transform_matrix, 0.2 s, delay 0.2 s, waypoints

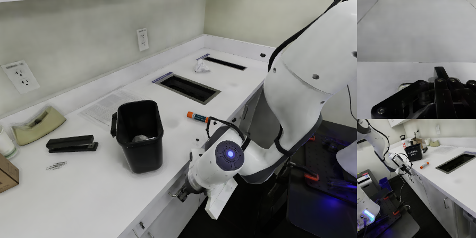R 532 314 -133, 35 -8 -93, 21 98 -1, 0. Camera 398 609 502, 36 -67 -65, -89 -46 -1
matrix: -0.912 0.212 0.352 0.532 0.195 0.977 -0.083 0.314 -0.362 -0.007 -0.932 -0.133; gripper: 0.000

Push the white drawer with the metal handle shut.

matrix: -0.909 0.204 0.364 0.544 0.189 0.979 -0.077 0.323 -0.372 -0.002 -0.928 -0.138
